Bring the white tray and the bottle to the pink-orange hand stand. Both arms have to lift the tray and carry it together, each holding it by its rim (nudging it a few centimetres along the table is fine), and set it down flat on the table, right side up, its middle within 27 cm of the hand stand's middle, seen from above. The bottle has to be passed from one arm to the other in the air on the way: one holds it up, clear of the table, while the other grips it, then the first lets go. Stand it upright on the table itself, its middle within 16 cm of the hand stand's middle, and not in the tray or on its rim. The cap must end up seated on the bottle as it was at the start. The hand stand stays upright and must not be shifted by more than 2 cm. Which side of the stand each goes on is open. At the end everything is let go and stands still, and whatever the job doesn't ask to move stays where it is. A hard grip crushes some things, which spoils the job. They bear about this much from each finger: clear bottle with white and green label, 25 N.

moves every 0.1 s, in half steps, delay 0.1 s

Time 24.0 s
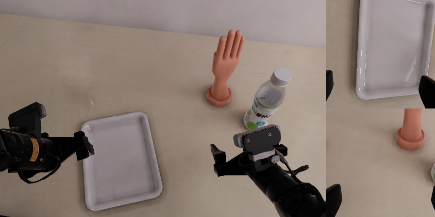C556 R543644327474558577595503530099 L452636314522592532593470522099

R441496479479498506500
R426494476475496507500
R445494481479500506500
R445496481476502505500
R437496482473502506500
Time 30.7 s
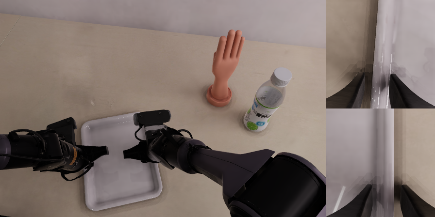C556 R494670334480591536597513521030 L450670324506596527596487524030

R500498500500500500485 L502498502502500500486
R502500498500500498488 L500498502500500502488
R502500498500500498492 L500498500500500502493
R502486498500500498492 L500484500500500502493
R502472498500500498492 L500470502500500502493
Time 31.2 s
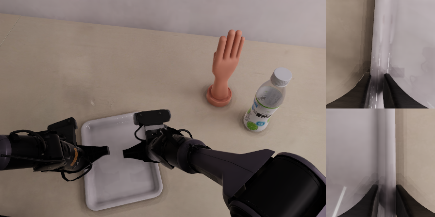C556 R494670334479591536597513521018 L451670324507596528596486524016

R506452499 L505450503
R508436500 L509436504
R513436504 L515436505
R517442503 L520442506
R512462500 L513460504
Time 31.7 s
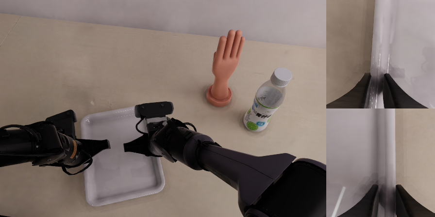C556 R496662334480591536597513521018 L453662325507596528596486523016

R504478497 L506476501
R497488496 L502486500
R497490496 L500488500
R497490496 L500488500
R497490496 L500488500
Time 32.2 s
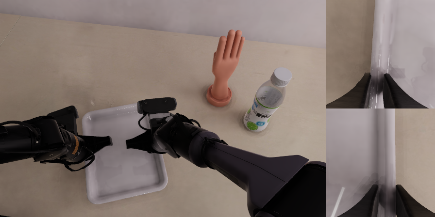C556 R497659335480591536597513520018 L454658326507596528596486523016

R498492498 L500490500
R498496498 L500494500
hold
hold
hold
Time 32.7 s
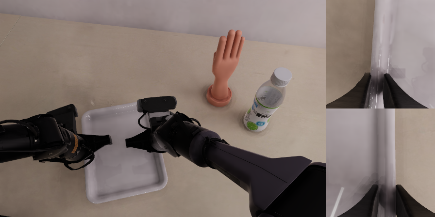C556 R497657335480591536597513520018 L454657326506596528596487523016

R525502501 L525500503
R550504504 L550500506
R573506506 L577502509
R583510508 L587504509
R577510507 L580504510
R575512509 L580506510
